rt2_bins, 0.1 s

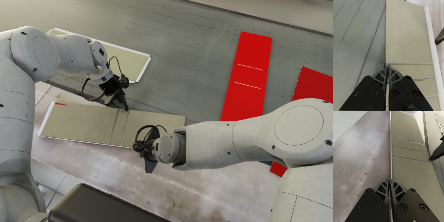R 293 155 19, 4 60 -80, 94 25 23, 0. L 436 281 15, -11 -44 -89, -94 -25 24, 0. Camera 91 -41 771, 45 19 -87, 38 -93 0

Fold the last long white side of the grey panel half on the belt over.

0 131 128 128 128 128 128 255 128 128 128 128 128 128 255
